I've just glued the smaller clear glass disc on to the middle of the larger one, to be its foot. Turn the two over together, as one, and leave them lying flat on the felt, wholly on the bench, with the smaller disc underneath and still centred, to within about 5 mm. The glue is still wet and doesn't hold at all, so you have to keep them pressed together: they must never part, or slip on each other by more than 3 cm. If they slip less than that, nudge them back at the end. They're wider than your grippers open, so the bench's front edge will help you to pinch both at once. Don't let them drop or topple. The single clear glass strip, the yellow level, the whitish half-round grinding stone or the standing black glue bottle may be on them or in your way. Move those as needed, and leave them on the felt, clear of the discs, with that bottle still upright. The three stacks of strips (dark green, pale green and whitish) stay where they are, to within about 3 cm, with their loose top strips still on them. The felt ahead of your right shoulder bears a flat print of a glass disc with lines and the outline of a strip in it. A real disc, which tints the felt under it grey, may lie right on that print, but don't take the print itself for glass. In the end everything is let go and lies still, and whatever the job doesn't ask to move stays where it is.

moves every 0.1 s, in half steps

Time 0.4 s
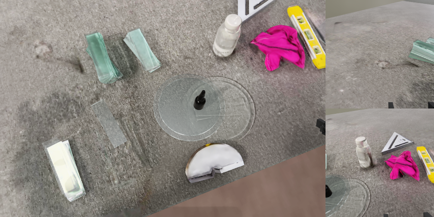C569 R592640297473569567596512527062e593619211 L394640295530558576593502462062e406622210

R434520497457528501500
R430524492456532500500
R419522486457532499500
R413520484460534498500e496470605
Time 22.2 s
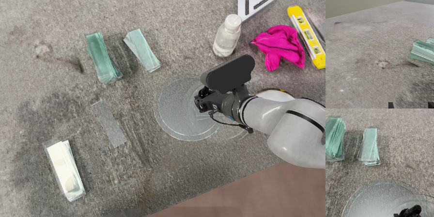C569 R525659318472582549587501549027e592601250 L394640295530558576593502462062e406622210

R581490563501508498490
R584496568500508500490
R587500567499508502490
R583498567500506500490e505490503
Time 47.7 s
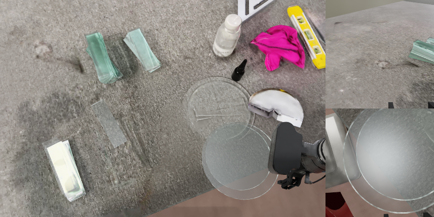C569 R577672273500600500527500596061e611565241 L394640295530558576593502462062e406622210

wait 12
R500500500
R500498500
R490498503
R481498506
R475500507
R475500507
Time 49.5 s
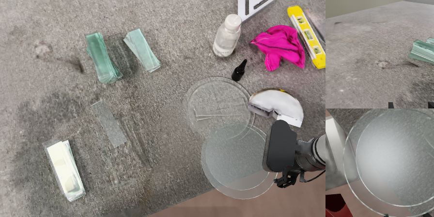C569 R573672274500600500527500596061e610566243 L394640295530558576593502462062e406622210

R474500509
R474500509
R475500507
R474500509
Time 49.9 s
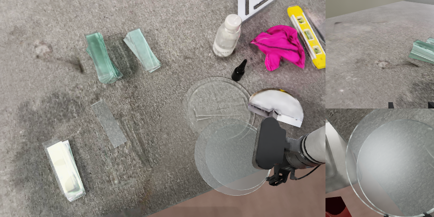C569 R569672275501600500527500596061e607568246 L394640295530558576593502462062e406622210

R467500511
R462500512
R456500513
R455500515
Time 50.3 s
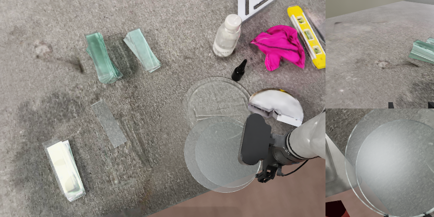C569 R562672277501600500527500596061e603570251 L394640295530558576593502462062e406622210

R453500513
R453500513
R453500513e471524526
R453500513e471524523
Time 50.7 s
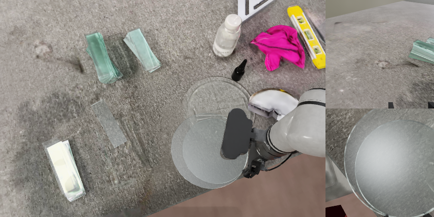C569 R553672280501600500527500596061e598573257 L394640295530558576593502462062e406622210

R455500512
R457500511
R463500510
R469500509
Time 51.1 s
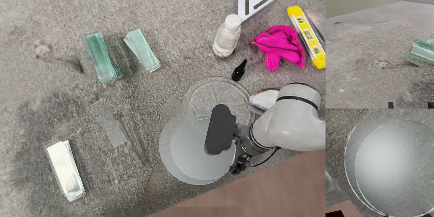C569 R546672282501600500527500596061e593575261 L394640295530558576593502462062e406622210

R482500504
R492500501
R507490497
R515482496
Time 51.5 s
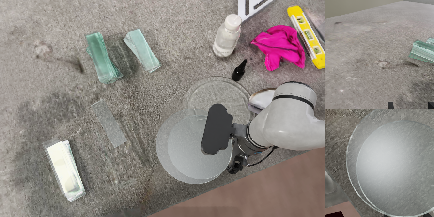C569 R545671282500600500526500596061e592575262 L394640295530558576593502462062e406622210

R517466497
R513454499
R505468503
R502490504
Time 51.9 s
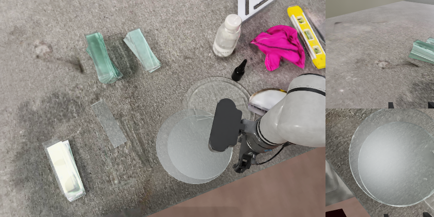C569 R547664281500600500527500596061e594571261 L394640295530558576593502462062e406622210

hold
hold
R468500507499498502500
R436500513499496502500
R398502515499492502491
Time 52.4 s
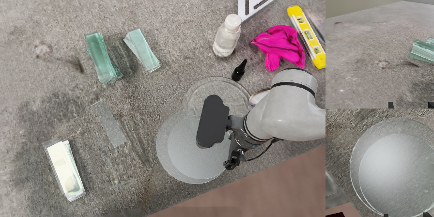C569 R541664283500600500526500596061e590572264 L394640295530558576593502462062e406622210

R381502518498490499491
R367502521500488500488
R367502518500488500492e376526532
R370504517500488500490e374526518
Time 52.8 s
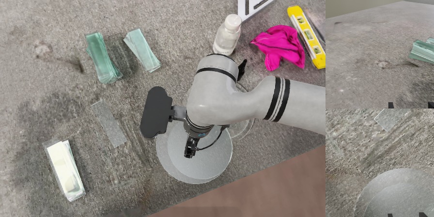C569 R517665288500600500521500598048e566575273 L394640295530558576593502462062e406622210

R369506515499488502493
R389506511499490502492
R407506507499492502495
R449522503
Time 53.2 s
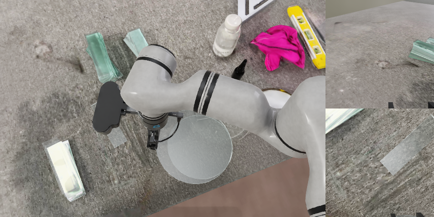C569 R493667292500600500514500599038e543577273 L394640295530558576593502462062e406622210

R478538496
R507530497
R517514497
R521504498
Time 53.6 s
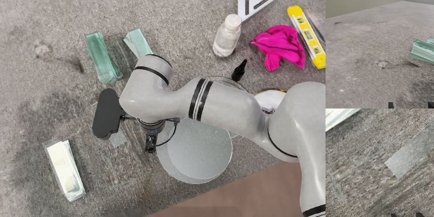C569 R494671291500600499513501599038e542580272 L394640295530558576593502462062e406622210

R523502502
R522502501
R519500501
R512500501
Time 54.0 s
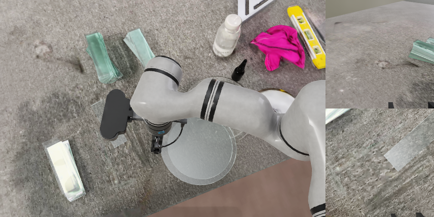C569 R497671291499600500513501599038e546580273 L394640295530558576593502462062e406622210

R508500503
R505502503
R503502502
R504502501
R504500501
hold
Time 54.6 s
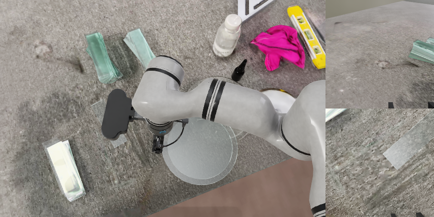C569 R497671291499600500513501599038e546580273 L394640295530558576593502462062e406622210

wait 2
R492492501
R483482503
R496460499
R516444494
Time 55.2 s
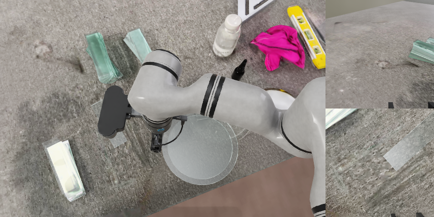C569 R497667291500600499513501599037e546578273 L394640295530558576593502462062e406622210

R562450495500500500507
R595466491500500500507
R612474492501502498510
R610472490502502501507
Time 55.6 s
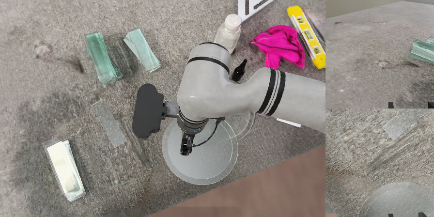C569 R516659288500600500512500599047e565573273 L394640295530558576593502462062e406622210

R610472490500502500510e609498472
R612474492500504500507e603498463
R597478491500502500509
R587480491500502500506
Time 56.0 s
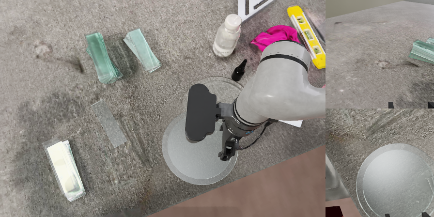C569 R537653286500600500512500599058e584572267 L394640295530558576593502462062e406622210

R561484494502502501505
R544490497
R518494498
R503496500
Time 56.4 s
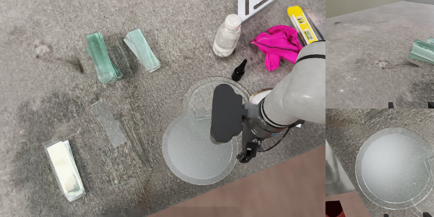C569 R545652285501600500513500599061e592570263 L394640295530558576593502462062e406622210

R496498499
R494498501
R494498501
R496498502
R496500502
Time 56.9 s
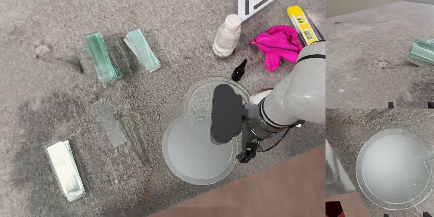C569 R545652285500600500513500599061e592570262 L394640295530558576593502462062e406622210

hold
hold
hold
hold
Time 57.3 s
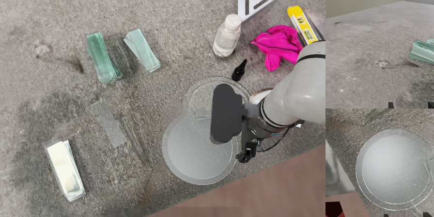C569 R545652285500600500513500599061e592570262 L394640295530558576593502462062e406622210

hold
hold
hold
hold
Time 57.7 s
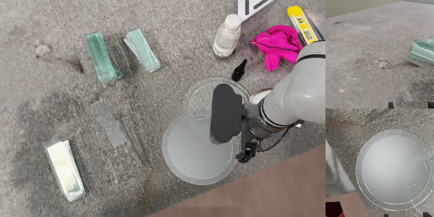C569 R545652285500600500513500599061e592570263 L394640295530558576593502462062e406622210

hold
hold
hold
hold
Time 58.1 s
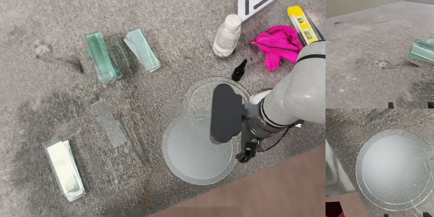C569 R545652285500600500513500599061e592570263 L394640295530558576593502462062e406622210

done
